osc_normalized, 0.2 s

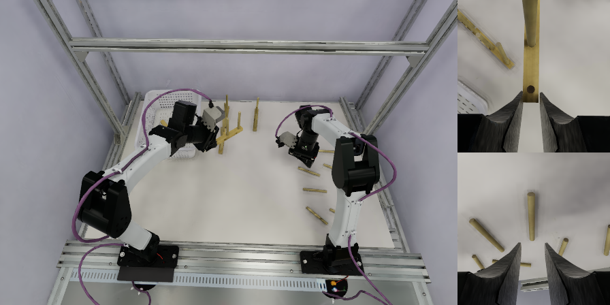R 368 -273 61, -2 -1 -100, 93 -37 -2, 26. L 361 102 193, 51 -61 -61, -76 -65 1, 17. Camera -181 15 928, 56 3 -83, 4 -100 -1

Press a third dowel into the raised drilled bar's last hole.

[0.001, -0.006, -0.044, 0.000, 0.000, 0.000, 0.38, 0.000, -0.001, 0.003, 0.000, 0.000, 0.000, 1.00]
